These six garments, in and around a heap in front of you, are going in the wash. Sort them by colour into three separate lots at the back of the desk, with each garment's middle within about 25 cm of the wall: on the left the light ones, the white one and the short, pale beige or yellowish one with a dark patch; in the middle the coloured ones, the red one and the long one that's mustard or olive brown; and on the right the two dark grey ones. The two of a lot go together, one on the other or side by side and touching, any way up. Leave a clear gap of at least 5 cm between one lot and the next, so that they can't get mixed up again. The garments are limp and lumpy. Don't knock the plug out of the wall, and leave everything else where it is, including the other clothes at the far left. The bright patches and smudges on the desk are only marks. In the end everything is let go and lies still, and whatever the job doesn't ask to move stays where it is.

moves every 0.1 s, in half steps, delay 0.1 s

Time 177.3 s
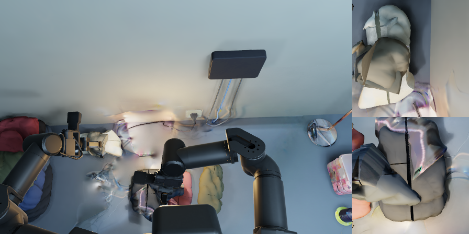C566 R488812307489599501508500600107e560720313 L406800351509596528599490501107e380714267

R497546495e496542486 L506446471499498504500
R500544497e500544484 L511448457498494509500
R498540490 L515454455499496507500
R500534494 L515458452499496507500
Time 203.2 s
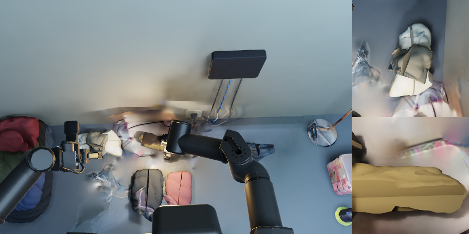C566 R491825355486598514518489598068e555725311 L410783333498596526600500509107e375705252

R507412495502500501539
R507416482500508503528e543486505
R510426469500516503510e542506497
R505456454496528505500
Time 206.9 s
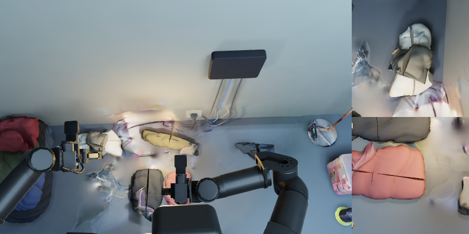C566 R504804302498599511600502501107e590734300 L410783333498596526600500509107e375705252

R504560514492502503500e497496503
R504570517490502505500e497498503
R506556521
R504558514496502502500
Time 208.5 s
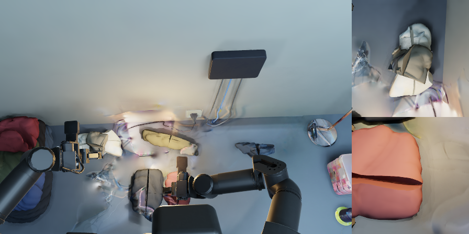C566 R503832306491599504600509500098e586740298 L410783333498596526600500509107e375705252

R514496499498502496467
R520500498500502494473
R520500498500502494460
R518500497498502496460
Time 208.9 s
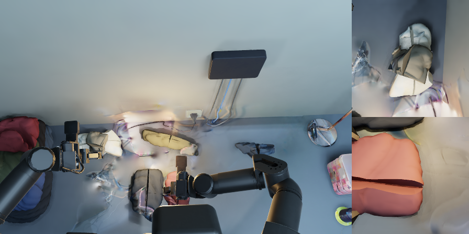C566 R502830306490599505600510500083e586739299 L410783333498596526600500509107e375705252

R517502499498502496460
R517504499498502496460
R517506499498500496460
R517508499500500494460
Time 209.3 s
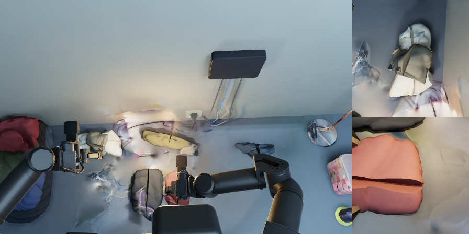C566 R503828306490599504600510500075e587739299 L410783333498596526600500509107e375705252

R517498499500502494460e509506492
R515486497500502494460e511502493
R513482498498502496460
R510480498498502499460
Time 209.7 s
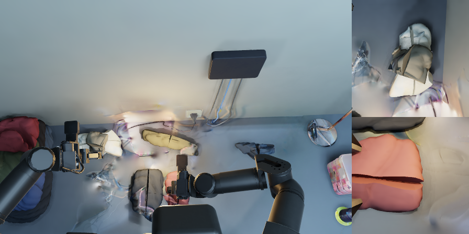C566 R503825306492600504600508500048e588739298 L410783333498596526600500509107e375705252

R508472499498502499460
R507462501498500499467
R502438504500500500482
R502420504
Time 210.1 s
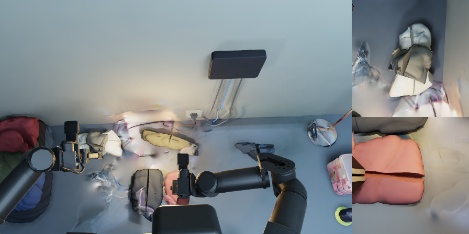C566 R505817305493600503600507499000e590736299 L410783333498596526600500509107e375705252

R498416506
R498422506
R499440504
R499456504e503460518
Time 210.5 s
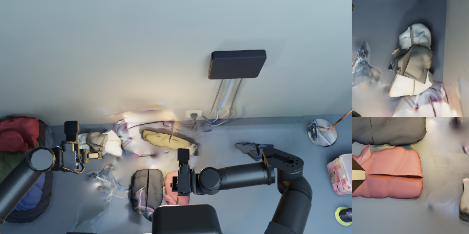C566 R505802306493600503600507499000e593730301 L410783333498596526600500509107e375705252

R500478503e500468516
R502492507
hold
hold
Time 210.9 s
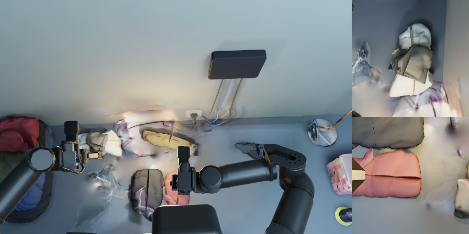C566 R505800306493600503600508499000e593727303 L410783333498596526600500509107e375705252

hold
R500514500501498498540
R499528502500498497540
R497536500501498496540
R497538500501498496540e477496512
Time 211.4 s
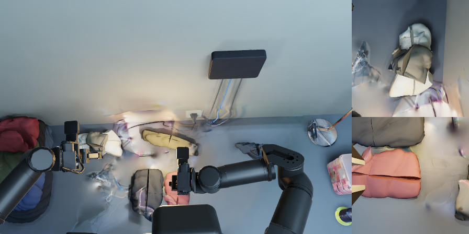C566 R504804306494600504600506500040e591727303 L410783333498596526600500509107e375705252

R496538499498498496540e474492515
R499536504500498494540
R499536504501498496539
R497538500501496496526
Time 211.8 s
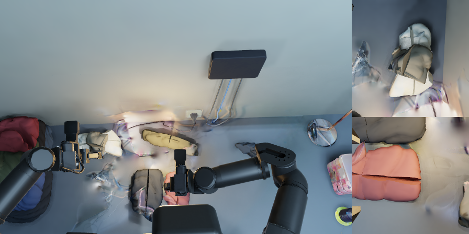C566 R503811307497600504600503502094e587728305 L410783333498596526600500509107e375705252

R497538500501496496513
R497538500
R497540500500498497500e478506505
R498544499e478508505
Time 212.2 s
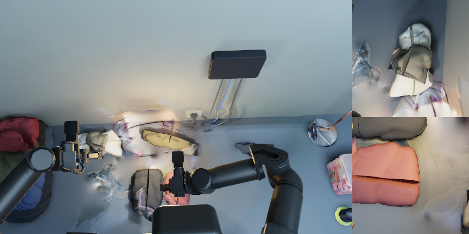C566 R502820306498600504600501504107e583731305 L410783333498596526600500509107e375705252

R502550501
R504556501
R503548497
R501538498
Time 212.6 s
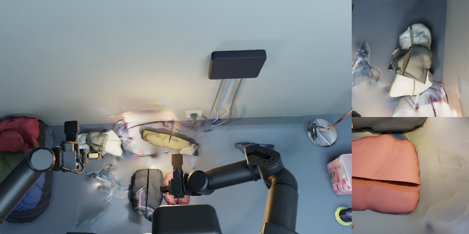C566 R503828307499600504600501504107e580733305 L410783333498596526600500509107e375705252

R500528500
R501526498
R500524497e498522487
R500524497e498524487
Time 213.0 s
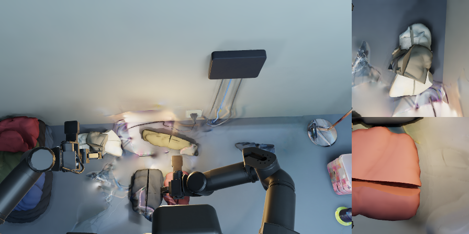C566 R502833307499600504600501505107e578735304 L410783333498596526600500509107e375705252

R501512496498502499487
R504500498498500499487
R506494500498500499475
R510494498500502497479
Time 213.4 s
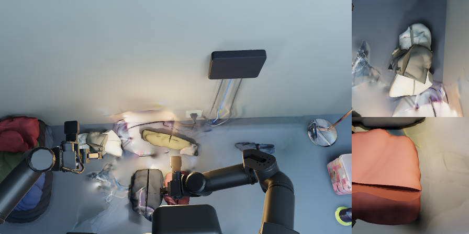C566 R501833307497600504600502505097e578737303 L410783333498596526600500509107e375705252

R514496499498502496468
R515496497498502496473
R517498499500502494460
R520500498500502494465
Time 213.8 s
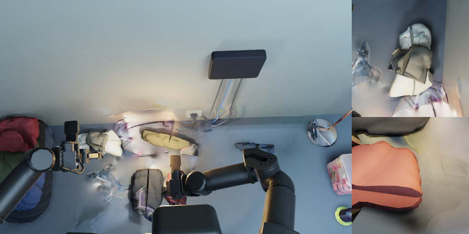C566 R500829307497600504600503505062e579736304 L410783333498596526600500509107e375705252

R521502500500502494460
R521504500500502494460
R518508500500502494460
R517508499498502496460
